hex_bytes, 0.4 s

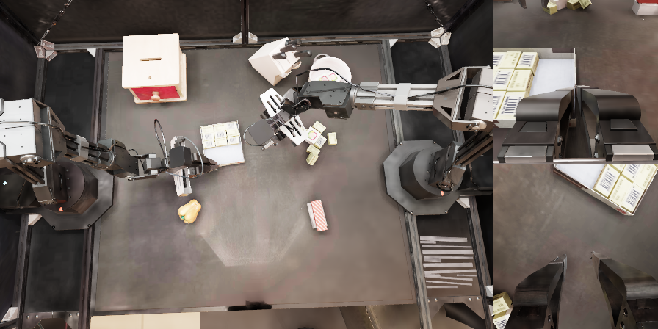R 62 862 286, -32 95 -5, -61 -17 77, 27. L -88 890 196, 90 42 13, 15 -1 -99, 1. Camera 917, 0 98 22, 100 0 0

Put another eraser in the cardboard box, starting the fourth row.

6346D77619418C7527908800800800800800800FFF
